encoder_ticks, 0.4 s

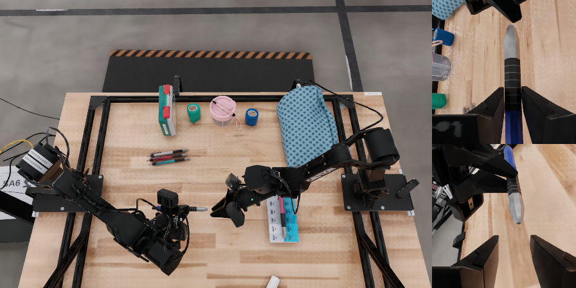R joints 6 109 46 39 -12 45, -81 18 100, -29 87 -41, 71 -10 -70, 25. L joints -35 102 57 -31 -51 -13, -78 109 101, 56 -57 -60, -73 0 -68, 13. Camera -305 5 1044, 43 1 -90, 0 -100 -1
2118,3291,2566,2493,1915,2557,25,1653,3210,2699,1701,1465,1896,13

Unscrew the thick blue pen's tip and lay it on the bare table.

2096,3316,2577,2527,1873,2542,26,1653,3210,2699,1701,1465,1896,0
